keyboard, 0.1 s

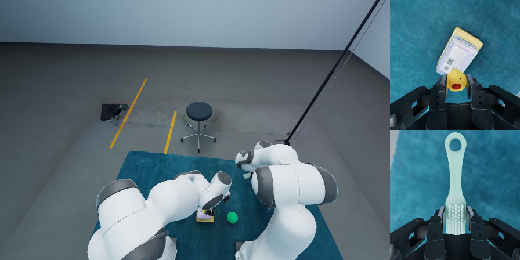R 379 1028 526, 0 100 -1, 32 -1 -95, 31. L 64 998 293, -21 97 -11, 46 0 -89, 26. Camera 1121, 0 74 67, 100 0 0

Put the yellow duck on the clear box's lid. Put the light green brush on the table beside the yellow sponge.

R> x30 L> x26
